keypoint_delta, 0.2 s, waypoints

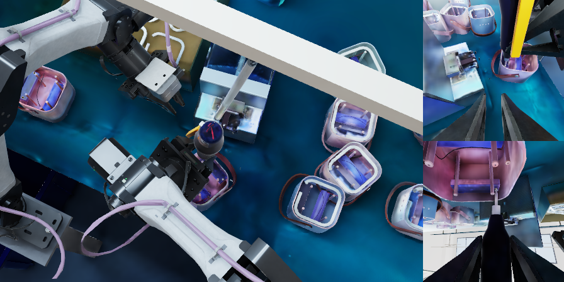R -14 960 231, 52 66 55, -70 -5 71, 32. L -67 963 320, 61 58 -53, -64 -3 -77, 18. Camera 1090, 0 97 25, 100 0 0

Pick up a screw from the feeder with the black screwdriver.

R491527490485497516530504469 L500500500497499496503500503
